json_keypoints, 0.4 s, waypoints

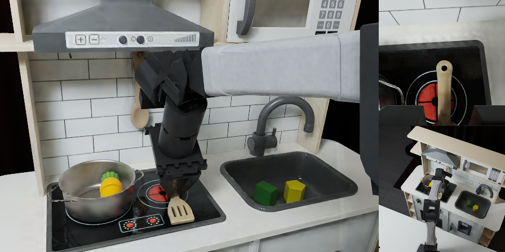R 426 108 81, 48 -6 -88, -12 -99 1, 13. Camera -28 300 417, 83 -39 -39, -41 -91 5
{"arm": {"points": [368.4, 116.0, 186.1, 427.9, 124.8, 80.9, 423.7, 91.7, 81.1]}}

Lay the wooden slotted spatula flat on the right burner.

{"arm": {"points": [368.3, 115.9, 185.9, 429.3, 134.5, 80.7, 422.6, 80.6, 81.3]}}
